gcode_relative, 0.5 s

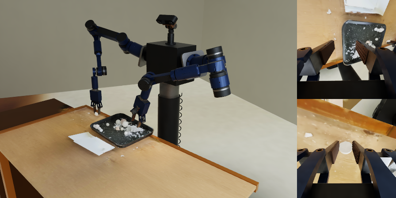R 282 -473 41, 0 0 -100, -34 94 0, 31. L 358 117 183, 1 -39 -92, 1 -92 39, 49. Base. Camera 1228 1229 846, -62 -71 -34, -75 66 0

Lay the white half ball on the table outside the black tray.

T1 G91 G1 X0.2 Y-0.2 Z-4.5 A0.0 B0.0 C0.0 S23.6
T2 G91 G1 X0.0 Y0.0 Z0.0 A0.0 B0.0 C0.0 S50.2
